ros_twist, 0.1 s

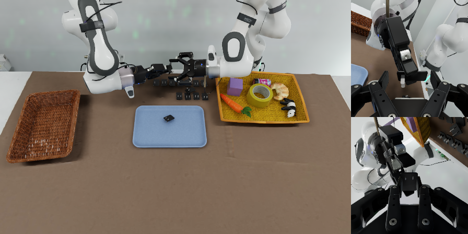R 271 -46 170, -37 93 -8, -45 -26 -86, 29. L 272 -40 167, -16 -97 -20, -90 6 42, 76. Camera 1033 -45 868, -58 3 -81, 2 100 2

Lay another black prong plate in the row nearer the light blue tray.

right_twist: {linear: {x: 0.000, y: 0.000, z: 0.000}, angular: {x: 0.00, y: 0.00, z: 0.00}}
right_gripper: {position: 0.000}
left_twist: {linear: {x: 0.000, y: 0.000, z: 0.000}, angular: {x: 0.00, y: 0.00, z: 0.00}}
left_gripper: {position: 0.036}
